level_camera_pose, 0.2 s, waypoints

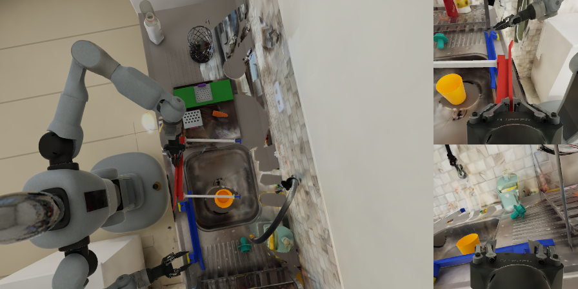R -113 1391 -393, 91 25 33, 25 30 -92, 61. L -167 1321 27, -1 67 -74, -100 0 2, 7. Camera 1456, 1 100 9, 100 -1 0
R472848152591525533525530408061 L458830257499567426400500502007

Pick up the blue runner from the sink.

R467852149593529524521513403062 L449833263503567426400497493000
